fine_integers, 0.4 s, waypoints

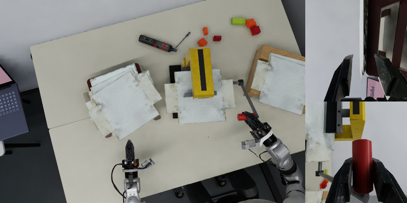R 358 -87 254, 90 43 0, 0 0 100, 24. L 372 344 155, 98 -19 1, 0 0 -100, 34. Camera 350 260 1261, 14 -4 -99, -26 -97 0
35788,-8682,25423,9613,15257,15282,2411,37161,34386,15460,-11102,13453,-13561,3362

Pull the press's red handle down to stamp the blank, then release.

42079,-9692,30324,9671,15527,15319,0,37156,34411,15462,-11095,13463,-13571,3410
